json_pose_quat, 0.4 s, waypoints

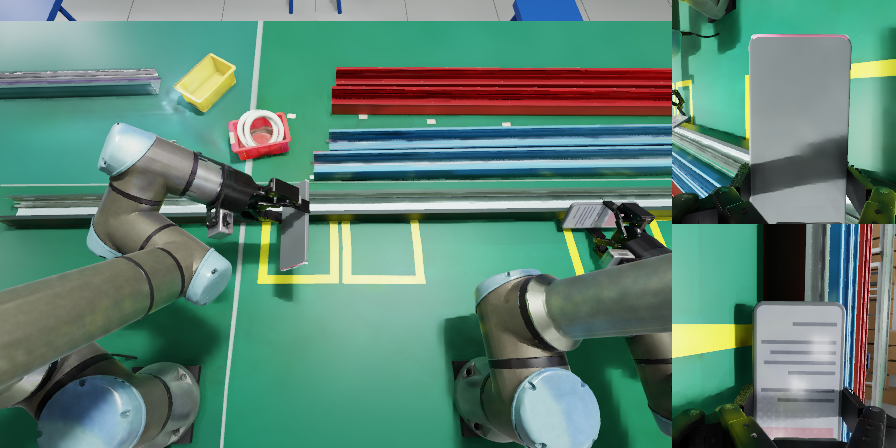R 376 -642 47, 86 0 -51, 51 0 86, 72. L 348 64 145, 0 -70 -71, -1 71 -70, 76. Camera 77 -9 754, 38 -2 -93, -2 -100 1
{"right": {"position": [0.376, -0.642, 0.047], "rotation": [0.351, 0.612, 0.615, 0.352], "gripper": 0.072}, "left": {"position": [0.348, 0.064, 0.145], "rotation": [0.002, 0.002, -0.925, 0.379], "gripper": 0.076}}

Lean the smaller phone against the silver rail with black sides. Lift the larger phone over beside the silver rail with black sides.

{"right": {"position": [0.384, -0.642, 0.043], "rotation": [0.281, 0.648, 0.649, 0.283], "gripper": 0.087}, "left": {"position": [0.348, 0.064, 0.146], "rotation": [0.002, 0.002, -0.925, 0.380], "gripper": 0.036}}
